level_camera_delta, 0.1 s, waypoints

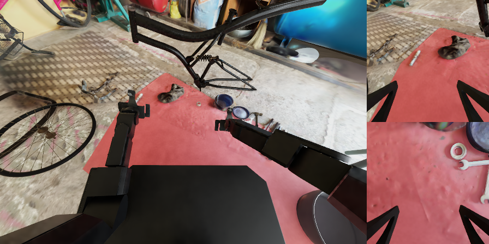R 267 677 348, 3 92 39, 100 0 -9, 99. L -248 507 393, -10 51 85, 99 16 2, 99. Base. Camera 770, 0 87 49, 100 0 0

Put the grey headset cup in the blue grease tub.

R500500500500500500500 L500500500501500500500 B515496511
